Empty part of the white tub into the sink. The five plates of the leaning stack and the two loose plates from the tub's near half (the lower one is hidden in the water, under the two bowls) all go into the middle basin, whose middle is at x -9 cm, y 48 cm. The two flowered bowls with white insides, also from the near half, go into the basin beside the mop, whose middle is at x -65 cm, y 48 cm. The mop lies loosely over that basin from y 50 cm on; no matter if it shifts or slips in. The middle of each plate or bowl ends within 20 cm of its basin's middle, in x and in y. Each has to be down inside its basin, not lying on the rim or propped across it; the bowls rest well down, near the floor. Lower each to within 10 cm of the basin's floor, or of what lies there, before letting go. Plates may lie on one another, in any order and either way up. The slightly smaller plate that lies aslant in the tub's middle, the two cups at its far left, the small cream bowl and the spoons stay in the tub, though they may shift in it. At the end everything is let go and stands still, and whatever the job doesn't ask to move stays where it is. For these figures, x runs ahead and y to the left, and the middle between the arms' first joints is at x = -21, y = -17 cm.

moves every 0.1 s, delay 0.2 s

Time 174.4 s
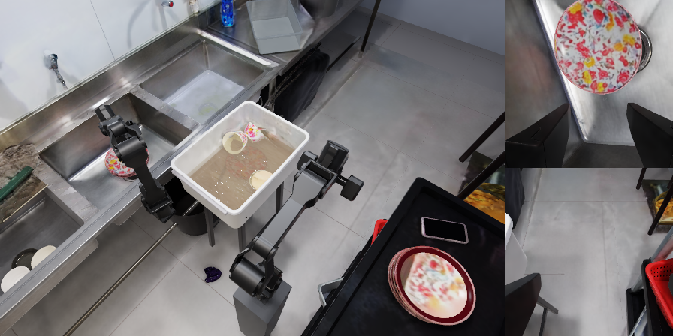C555 R557692381547564561579501438087 L358750457470587539545549425039

hold
hold
hold
hold
hold
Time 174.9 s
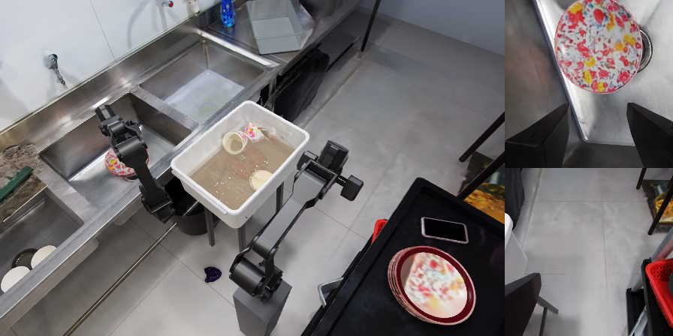C555 R557692381547564561579501438087 L358750457470587540545549425039

hold
hold
hold
hold
hold
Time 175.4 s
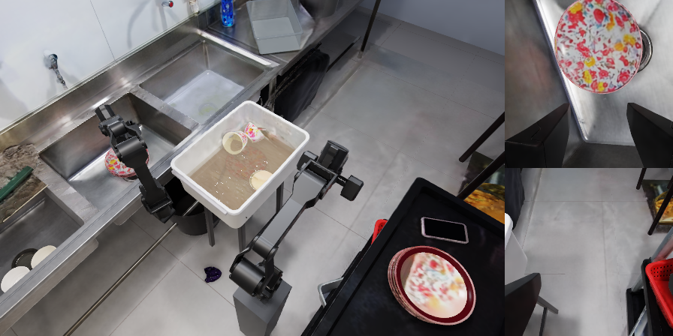C555 R557692381547564561579501438087 L358750457470587539545549425039

done
